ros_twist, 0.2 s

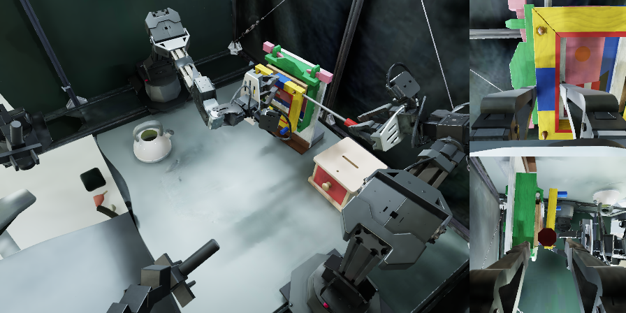R 228 -235 282, -14 86 -49, -98 -18 -4, 36. L 171 4 277, 99 15 -4, -4 1 -100, 25. Camera -311 -529 794, 35 55 -76, 84 -55 -1

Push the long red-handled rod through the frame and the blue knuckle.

right_twist: {linear: {x: 0.002, y: 0.002, z: -0.003}, angular: {x: -0.01, y: -0.01, z: -0.02}}
right_gripper: {position: 0.037}
left_twist: {linear: {x: 0.000, y: 0.000, z: 0.000}, angular: {x: 0.00, y: 0.00, z: 0.00}}
left_gripper: {position: 0.000}
